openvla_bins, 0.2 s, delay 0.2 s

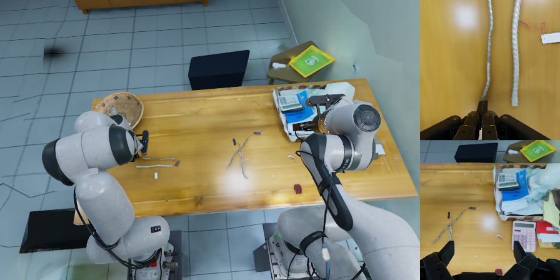R 375 -50 968, -3 0 100, 100 -7 3, 89. L -385 86 1332, 1 47 88, 3 88 -47, 4. Camera 1227, -2 -48 -88

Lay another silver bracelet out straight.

128 128 128 128 128 128 255 128 128 128 128 128 128 0
